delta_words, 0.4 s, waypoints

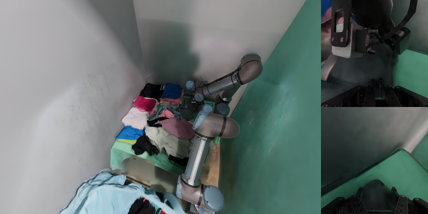R 419 1059 1017, 49 86 16, 55 -17 -81, 61. L 381 1062 900, 1 76 65, 100 -5 4, 12. Camera 1101, 0 75 66, 100 0 0

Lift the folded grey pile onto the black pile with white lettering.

R left 1 up 13 near 2 tipaway 0 close 40 L left 2 up 13 away 3 tipaway 0 close 1
